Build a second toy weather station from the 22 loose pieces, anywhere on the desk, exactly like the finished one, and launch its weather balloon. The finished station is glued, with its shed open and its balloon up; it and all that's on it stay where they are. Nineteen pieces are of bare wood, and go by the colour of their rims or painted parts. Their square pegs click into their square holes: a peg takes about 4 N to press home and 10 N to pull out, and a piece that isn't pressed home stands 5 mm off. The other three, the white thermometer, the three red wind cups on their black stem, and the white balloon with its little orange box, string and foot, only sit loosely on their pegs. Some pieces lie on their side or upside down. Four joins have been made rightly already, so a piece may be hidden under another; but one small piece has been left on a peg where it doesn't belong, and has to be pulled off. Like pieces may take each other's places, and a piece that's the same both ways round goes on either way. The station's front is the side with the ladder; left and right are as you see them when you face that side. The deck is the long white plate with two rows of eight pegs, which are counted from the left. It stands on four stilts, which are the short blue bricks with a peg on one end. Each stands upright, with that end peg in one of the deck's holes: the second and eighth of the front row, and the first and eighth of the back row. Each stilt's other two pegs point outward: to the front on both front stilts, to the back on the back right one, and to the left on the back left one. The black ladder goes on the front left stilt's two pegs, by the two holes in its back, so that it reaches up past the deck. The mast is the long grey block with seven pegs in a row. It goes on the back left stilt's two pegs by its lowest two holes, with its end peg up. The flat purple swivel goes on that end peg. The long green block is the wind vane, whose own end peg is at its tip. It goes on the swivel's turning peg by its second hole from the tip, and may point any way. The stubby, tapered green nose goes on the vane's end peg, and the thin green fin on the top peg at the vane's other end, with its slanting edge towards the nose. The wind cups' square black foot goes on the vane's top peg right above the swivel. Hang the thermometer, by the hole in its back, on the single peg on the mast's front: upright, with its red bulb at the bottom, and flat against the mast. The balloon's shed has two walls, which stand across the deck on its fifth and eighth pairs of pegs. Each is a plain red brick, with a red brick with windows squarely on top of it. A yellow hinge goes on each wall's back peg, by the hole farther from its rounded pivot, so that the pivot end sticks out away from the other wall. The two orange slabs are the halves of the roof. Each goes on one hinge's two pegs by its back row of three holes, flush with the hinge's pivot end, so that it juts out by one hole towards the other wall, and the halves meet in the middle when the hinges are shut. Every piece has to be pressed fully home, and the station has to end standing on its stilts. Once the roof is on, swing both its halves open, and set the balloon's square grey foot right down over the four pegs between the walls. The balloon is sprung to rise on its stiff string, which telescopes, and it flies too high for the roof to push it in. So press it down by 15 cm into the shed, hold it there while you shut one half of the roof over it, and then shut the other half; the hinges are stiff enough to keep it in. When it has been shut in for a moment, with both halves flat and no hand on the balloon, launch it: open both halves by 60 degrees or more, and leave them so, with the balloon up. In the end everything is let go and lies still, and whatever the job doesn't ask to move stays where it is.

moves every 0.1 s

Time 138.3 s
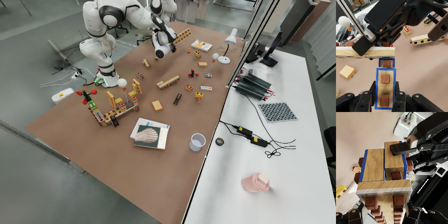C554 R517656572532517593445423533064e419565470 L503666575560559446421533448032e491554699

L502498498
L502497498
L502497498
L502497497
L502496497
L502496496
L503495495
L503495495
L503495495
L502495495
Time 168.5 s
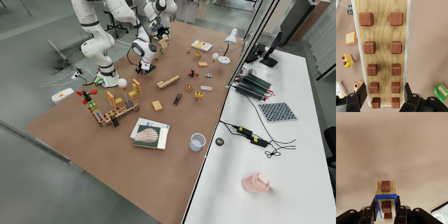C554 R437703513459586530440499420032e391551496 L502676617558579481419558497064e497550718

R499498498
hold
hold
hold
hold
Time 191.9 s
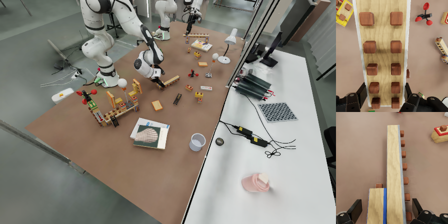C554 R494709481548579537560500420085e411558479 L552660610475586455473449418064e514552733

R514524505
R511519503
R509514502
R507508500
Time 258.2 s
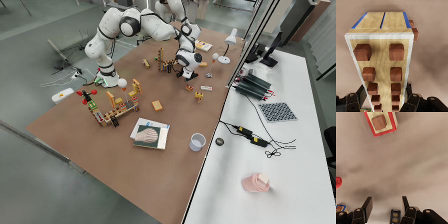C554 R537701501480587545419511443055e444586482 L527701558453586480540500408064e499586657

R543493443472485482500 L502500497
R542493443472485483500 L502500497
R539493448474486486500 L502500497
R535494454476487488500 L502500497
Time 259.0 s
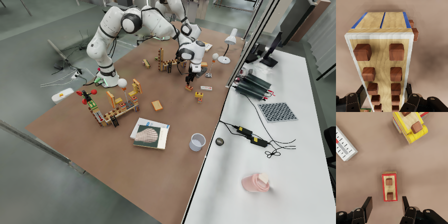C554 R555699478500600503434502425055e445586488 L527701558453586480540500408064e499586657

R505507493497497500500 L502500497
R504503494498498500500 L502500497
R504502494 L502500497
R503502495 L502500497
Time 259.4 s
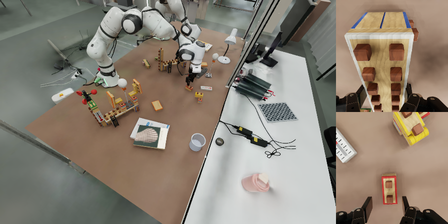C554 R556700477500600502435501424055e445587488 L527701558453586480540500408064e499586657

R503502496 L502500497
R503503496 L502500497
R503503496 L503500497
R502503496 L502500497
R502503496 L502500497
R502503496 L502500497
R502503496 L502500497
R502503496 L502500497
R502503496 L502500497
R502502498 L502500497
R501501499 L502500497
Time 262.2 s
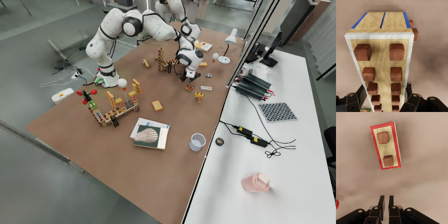C554 R540707496482593533424508436012e446589485 L527701558453586480540500408064e499586657

R448504562526517519500 L503500497
R449504562526517520500 L502500497
R453505558524516520500 L502500497
R456506555523515519500 L502500497
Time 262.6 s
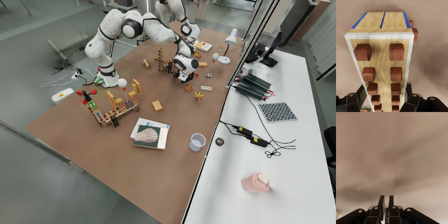C554 R524709513470577557415505448012e446589481 L527701558453586480540500408064e499586657

R464505549519513517500 L503500497
R469504545515511514500 L502500497
R477501540510508510500 L503500497
R483497537506507506500 L502500497
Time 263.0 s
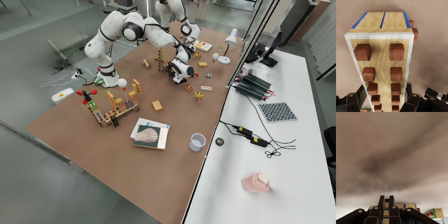C554 R515712525465564568411501454012e447591480 L527701558453586480540500408064e499586657

R490494527504506503500 L502500497
R495494517502505502500 L503500497
R498494509501505501500 L502500497
R500494506501505501500 L502500497
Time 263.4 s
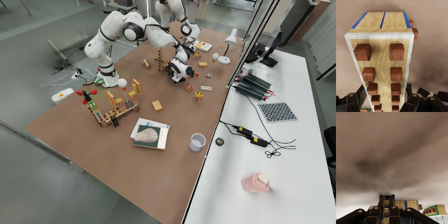C554 R513712529464562570411500454012e447591480 L527701558453586480540500408064e499586657

R500494505501505501500 L503500497
R500494505501505501500 L502500497
R500494505501505501500 L502500497
R500494505501505501500 L502500497
R500494505501505501500 L503500497
R499495504500505500500 L502500497
R498496503500503500500 L502500497
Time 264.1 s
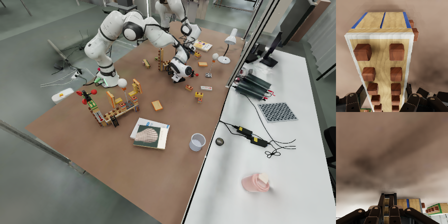C554 R513711530466561571410500457012e447591480 L527701558453586480540500408064e499586657

R498497502 L503500497
R498497501 L502500497
R500499501 L502500497
L502500497
L503500497
R499499504 L501500499
R498500506 L500500500500500500490
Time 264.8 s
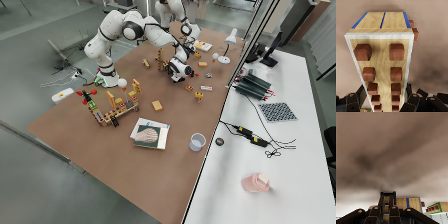C554 R513711530466561571410500457012e446590480 L527701558453586480540500408064e499586657

R497500507
R496499507
R497499506 L501500499
R497499504
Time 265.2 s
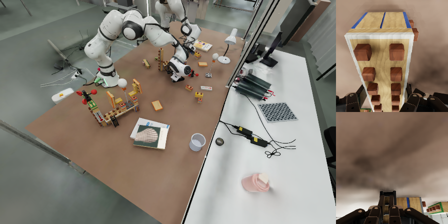C554 R512711532466561572409500457012e446589481 L527701558453586480540500408064e499586657

R497498505 L502498498
R497499506 L504497497499499500490
R496498509501499500500 L505496496
R494498511 L507495495498498499490
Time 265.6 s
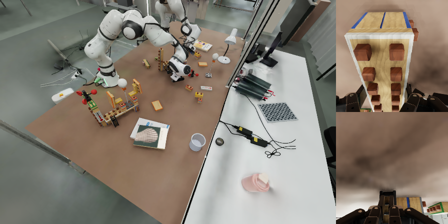C554 R512711533467561572409500458012e445589481 L527701558453586480540500408064e499586657

R493498513 L508494494
R492498515502498501500 L510493493498498499490
R492498515502497501500 L511492492497498499490
R492498514502497501500 L512491491497497499490
R493498514502497501500 L513490490497497499490
R493498514502498501500 L515489489497497498490
R493498514 L516488488496496498490
R493498514502499501500 L517487487496496498490
R493498514 L517487487496496498490
R493498514 L517487487496496498490
R493498514 L517487487496496498490
R493498514502497501500 L517487487496496498490
R493498513501497501500 L516487487496496498490
R493498512501496501500 L515487488496497499490
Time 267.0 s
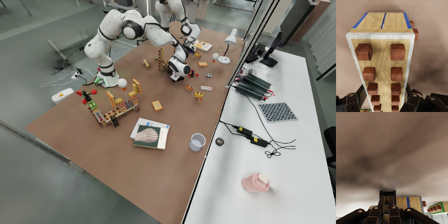C554 R512711533467561572409500458012e445589481 L528701557454586479540500409064e499586657

R493499512501497501500 L513488489497497499490
R493499512501498501500 L512488489497497499490
R494499510 L510490491497498500490
R494499508 L507492493498498500490
R495499507 L505494495
R496499506501499501500 L504495496499499500490
R497499503 L502497497
R498499501500500500500 L500498499500500501490
R498499501 L499498499
R498499501
R498499502 L499499499
R498499502
R498499502
R498499502
R498499502
R498499502
R498499502
R498499502
R498499502
R498499502
R498499502
R498499502
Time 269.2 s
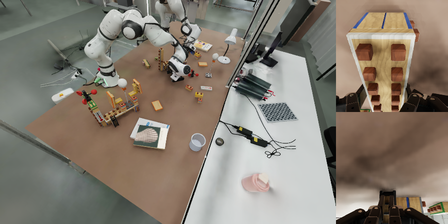C554 R512711533467561572409500458012e445588481 L528701558454586479540500409064e499586657

R499499502
L500499499
L501499498
L501499498
L501499498
R504497492 L501499499
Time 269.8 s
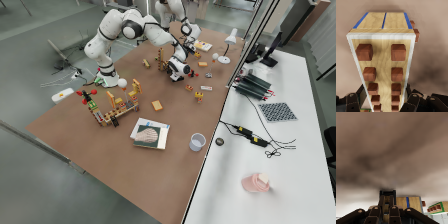C554 R511711533467561572409500458012e445588481 L528701558453586480540500408064e499586657

R508493483 L500500500
R508493483 L500500500500500500514
R509495484 L500500500500500500512
R510499485 L500500500500500500512
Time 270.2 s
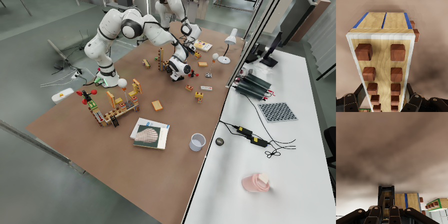C554 R511709533466560572410500457012e445587481 L528701558453586480541500409073e499586657

R511502485 L500500500500500500508
R510503485
R510504485
R511504485
R511504485
R511504485
R511504485
R511504485
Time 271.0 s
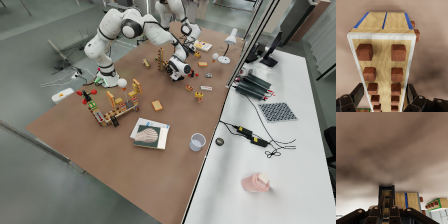C554 R511708532466561572409500458012e445587481 L528701558453586480541501409077e499585657

R518500473496499496540 L505491502
R523497464493497494540 L510482504
R533494453487494488540 L517472510501499499500
R540492446481491483529 L521464517502499499500
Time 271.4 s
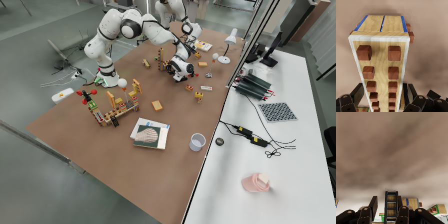C554 R519707521470568567410503456044e444587480 L531698557454586478542499409077e500584658

R546489442477488480517 L525463538507494498478
R549487440474486478505 L528465557511490496478
R551486440472484478500 L529469576515485494479
R551487440471484478500 L527470587516482493500
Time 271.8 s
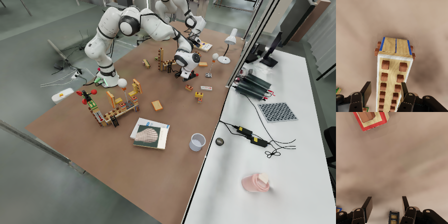C554 R534703502480588544418509444055e443585482 L543689569461590481553505415055e500576664

R551488441471483480500 L525475592516479492500e493446560
R550489441472483482500 L524479593515478491500e497448565
R546491446474484484500 L522489594514477491500
R543492451476485486500 L522496593513477491500
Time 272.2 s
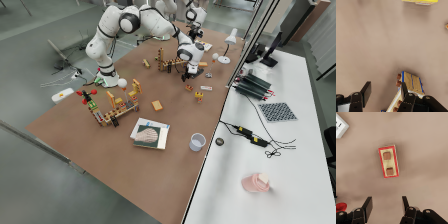C554 R548698485493598516428506431055e443584485 L555684594475596488573511432055e499564678

R534502463481488490500 L522508591511477491500
R528511473485490493500 L521516588510477490500
R520515483490493496500 L520523584509477490500
R515514490494495497500 L519526580508478490500
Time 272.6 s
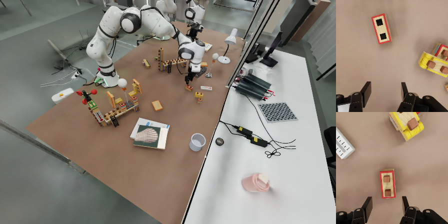C554 R553698478498600504433501426055e444585487 L565689619489599495589507455055e499558689

R511510494496496498500 L516525570506481492500e514486535
R510506495496496498500 L515523562505483492500e513489528
R509503496496496498500 L509522544502487495500
R508503496497496498500 L504522530501491496500
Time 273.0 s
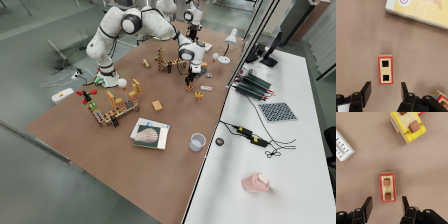C554 R554699477498600503434501425055e445587487 L572697638499600500596501472055e501556693

R508504497497497498500 L499515516500496498500
R507504497497497498500 L499508507
R507504497497497499500 L499502502
R507504497497497499500
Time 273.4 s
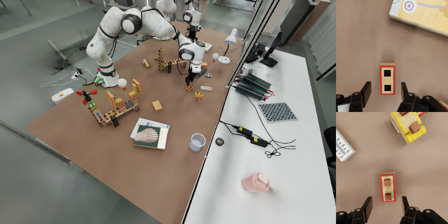C554 R554699477499600503434501425055e445587487 L571700641500600500597500474055e501556693

R507504497497497499500
R506505497497497499500
R506505497497497499500
R506505498497498499500
R506504498497498499500
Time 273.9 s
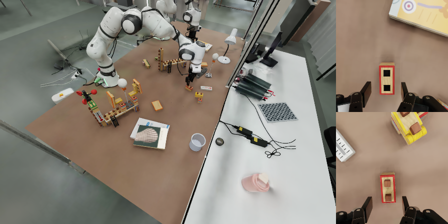C554 R555699477499600502434501424055e445587487 L572700641500600500597500475055e501556693

R505503498498498499500
R505503498498498499500
R505503497498498499500
R505503497498498499500
R505503497498498499500
R505503498498498499500
R505503498498498499500
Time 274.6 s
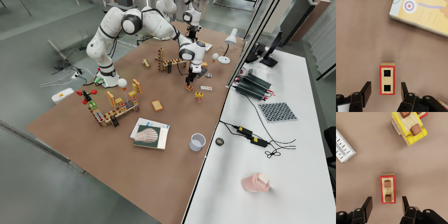C554 R555699477499600502435500424055e445587487 L571700641500600500597500475055e502556694

R504503498
R504503499
R504502499
R504502499
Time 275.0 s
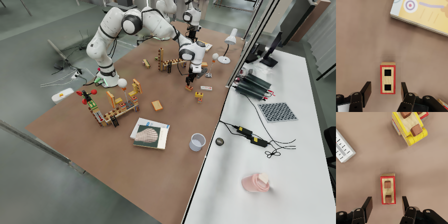C554 R555700477499600501435500424055e445588487 L571700641500600499597500475055e502556694

R503502499
R503502499
R503502499
R503502499
R503502499
R503502499
R503502499
R502502499
hold
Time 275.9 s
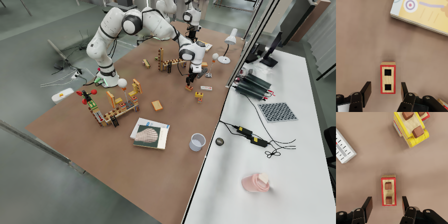C554 R556700477499600500436500423055e446588487 L571700640500600499597500475055e502556694

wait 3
R501508500 L501509500
R500516500 L501518499
R500524500 L502525499
R500528500 L504531501
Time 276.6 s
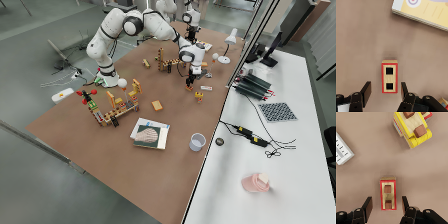C554 R556704476500600500436500423055e447590487 L570702639499600497597500474055e502556692

R500526501 L507532504
R500522501 L508532505503500499500
R500515502 L507527503503500499500
R501510502 L507522501
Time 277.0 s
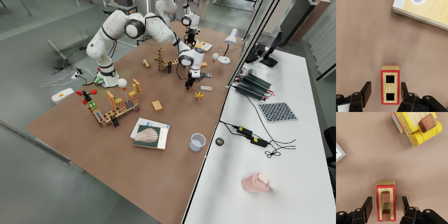C554 R556712476499600499436499423055e449593487 L570709641500600499597500475055e502559687

R501505502 L508517499
R501503502 L508514498
R501501502 L508511498
R500501502 L507510498
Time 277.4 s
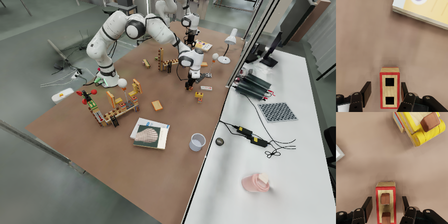C554 R556713476499600499436499423055e449594487 L570710641500600499597500474055e502560685

R500500502501500499460 L507509498501500500460
R500500502501500499460 L506509497501500500460
R499500502501500500460 L506510498501500500460
R498501503501501500463 L506510498501500501463
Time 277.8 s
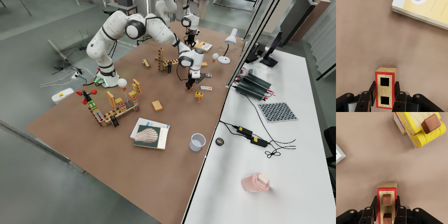C554 R557713476500600499436500423032e449594487 L570710641500600499597499474033e502560685

R498501503501501500469 L506510498501500501467
R498501503501501500469 L506510498501500501467
R498501503501501500469 L506510498501500501467
R498501503 L506510498
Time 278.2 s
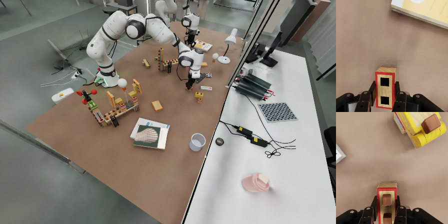C554 R557713476500600499436500423032e449594487 L570710640500600499597500474033e503560684

R498501503 L505510499
R498501503 L504510500
R498501503 L503509501
R498496502 L503505501
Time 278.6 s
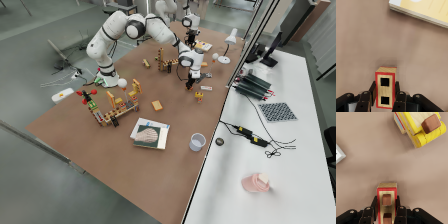C554 R557713476500600499436500423032e449594487 L571710640499600498597500474033e503561684

R498491502 L503500501
R498484502 L503493501
R497477501 L502487502
R497472500 L500481502
R496468500 L498478502
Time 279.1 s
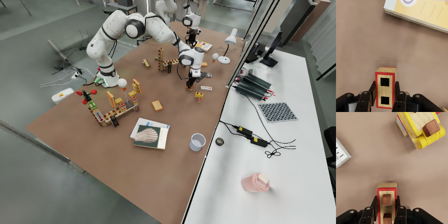C554 R558709476502600500436501423032e448593487 L573708640501600500596499473033e502560685

R493472500 L494479500
R492476500 L492482500
R492483499 L490487500499498503490
R491488499 L490491501499498503490
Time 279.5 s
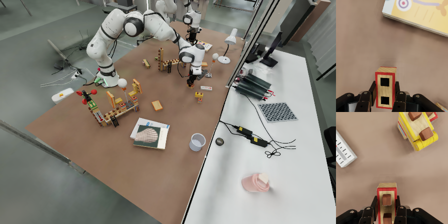C554 R558705477502600500436501423032e447590487 L574704640502600500596498474033e501559687

R491491499 L490494501499499503490
R491492499 L490496502
R492491499 L489496502
R492491499 L489496502
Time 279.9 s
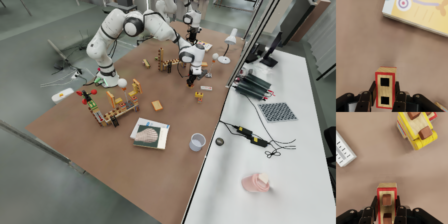C554 R558704477501600500436501423032e447590487 L574703640502600500596498474033e501559687

R493491499 L489496502
R493493498 L489496502
R494494498 L490496502
R494494498 L490497502
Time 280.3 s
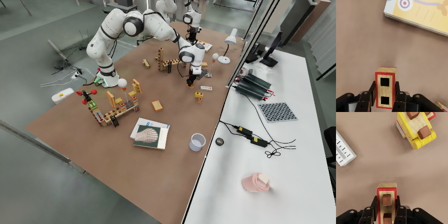C554 R557704477501600500436501423032e447590487 L573703640501600500596499474033e501558688

R494494498 L492498502
R494494498 L494499503
R494494498 L495500503
R495493498 L496500502
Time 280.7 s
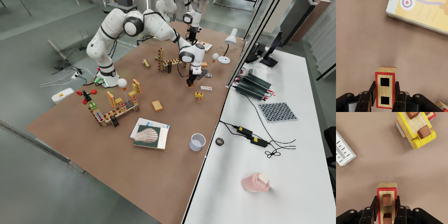C554 R557704477501600500436501423032e447590487 L572703640500600500596500474033e501558690

R495493498 L496500502
R495494498 L496500502
R495495498 L496500502
R496496498 L496500502
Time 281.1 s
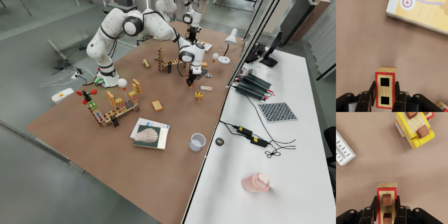C554 R557703477501600500436501423032e447589487 L572703640500600500596500474033e501558690

R496496498 L496500502
R497496498 L497500501
R497496498 L498499501
R497496498
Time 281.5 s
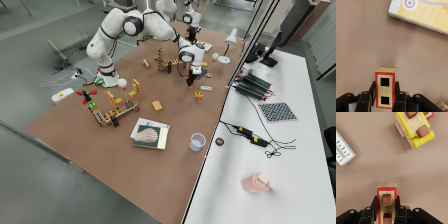C554 R557703477501600500436501423032e446589487 L572703640500600500597500474033e502557690

R497496498
R497496498
R497496499
R497497499
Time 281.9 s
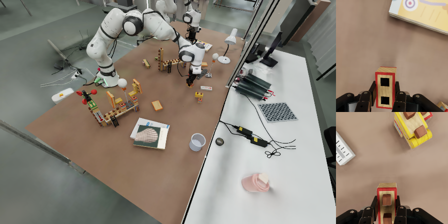C554 R556703476500600500436500424032e446589487 L571702640499600500597500474033e502557691

R498499500
hold
hold
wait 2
R496495511500501500490
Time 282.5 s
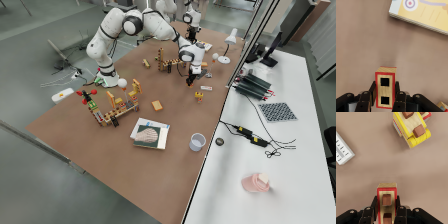C554 R556702476500600500435500424032e446588487 L571702640499600500597500474033e502557691

R492489522500503500490
R486480540500506500490
R481473552499508500490
R476467563499510500490
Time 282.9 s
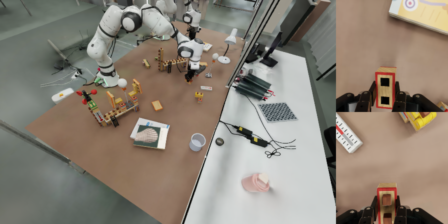C554 R553698488500600501430501428032e443584491 L571702640499600500597500474033e502557691

R472464568499510501490
R470466569499511501490
R469469568498511501490
R470475568498512500490
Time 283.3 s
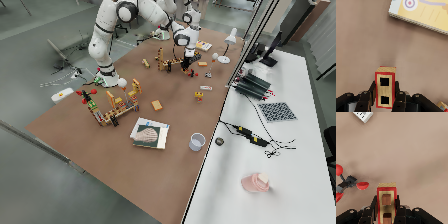C554 R545687511499600501422500437032e435575499 L571702640499600500597500474033e502557691

R470480569499512500490
R471487570499512500490
R472491570499512500490
R474496568499512500490
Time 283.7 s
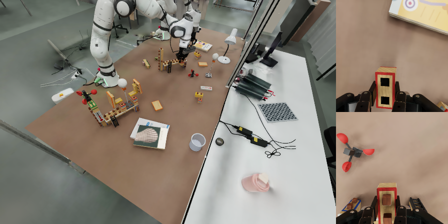C554 R535683534498600501415499448032e428570505 L571702640499600500597500474033e502557691

R476498567499511499490
R481501559499510499490
R485503552499509498490
R493511535499506498490
